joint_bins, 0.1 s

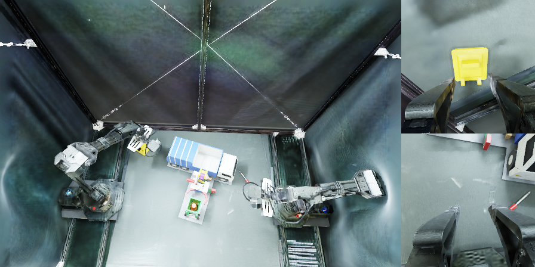R joints 8 -47 52 -10 55 16, -6 -240 192, 7 50 -86, 100 -8 3, 36. L joints 58 4 30 1 55 88, 289 303 66, 0 0 -100, -86 51 0, 46. Camera -218 11 1257, 44 -2 -90, 3 -100 3

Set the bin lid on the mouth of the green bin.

128 128 128 128 128 128 141 128 130 131 129 123 126 186
